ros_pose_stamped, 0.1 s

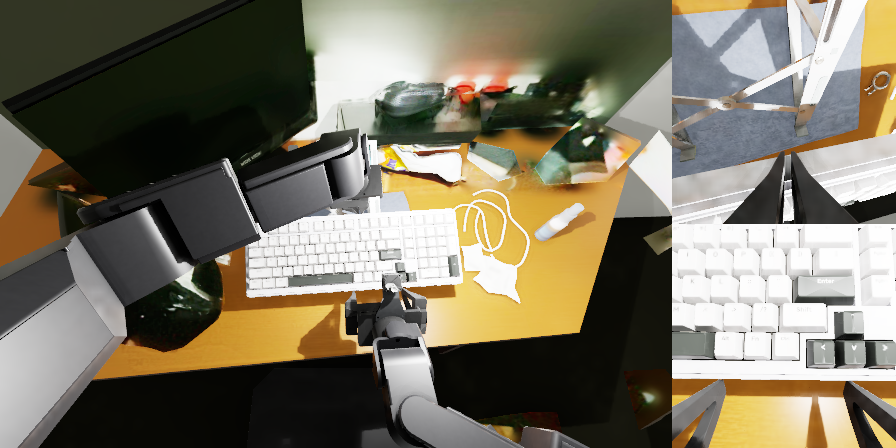R 382 -57 66, 79 5 -61, 6 -100 -1, 91. L 542 -24 122, 1 -21 -98, -2 -98 21, 5. Base. Camera 218 24 624, 50 0 -87, -1 -100 0
right_pose: {position: {x: 0.3824, y: -0.0572, z: 0.0657}, orientation: {x: -0.895, y: -0.026, z: -0.444, w: 0.016}}
right_gripper: {position: 0.0911}
left_pose: {position: {x: 0.5423, y: -0.0237, z: 0.1216}, orientation: {x: 0.994, y: -0.009, z: 0.005, w: 0.105}}
left_gripper: {position: 0.0046}
base: {forward: 0.0000, left: 0.0000, turn_left: 0.000}

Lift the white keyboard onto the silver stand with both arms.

right_pose: {position: {x: 0.4010, y: -0.0593, z: 0.0680}, orientation: {x: -0.894, y: -0.025, z: -0.448, w: 0.019}}
right_gripper: {position: 0.0914}
left_pose: {position: {x: 0.5604, y: -0.0262, z: 0.1254}, orientation: {x: 0.995, y: -0.015, z: 0.012, w: 0.101}}
left_gripper: {position: 0.0049}
base: {forward: -0.0001, left: -0.0003, turn_left: 0.001}
